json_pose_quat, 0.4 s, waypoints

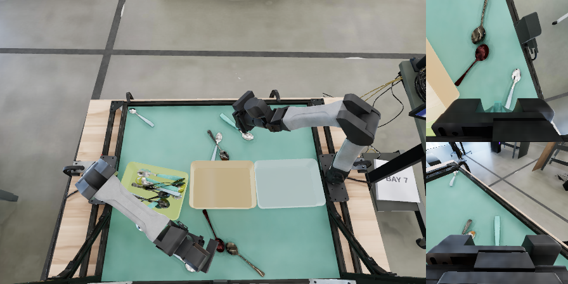R 233 -98 64, 53 53 -66, 72 -70 1, 36. L -241 140 82, -4 -14 -99, -92 39 -2, 17. Camera -297 19 1019, 42 0 -91, -1 -100 -1
{"right": {"position": [0.233, -0.098, 0.064], "rotation": [0.156, -0.840, -0.355, -0.379], "gripper": 0.036}, "left": {"position": [-0.241, 0.140, 0.082], "rotation": [0.055, 0.549, -0.832, 0.046], "gripper": 0.017}}

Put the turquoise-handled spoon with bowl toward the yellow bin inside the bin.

{"right": {"position": [0.233, -0.094, 0.017], "rotation": [0.150, -0.846, -0.353, -0.370]}, "left": {"position": [-0.196, 0.157, 0.121], "rotation": [0.081, 0.569, -0.816, 0.058], "gripper": 0.000}}
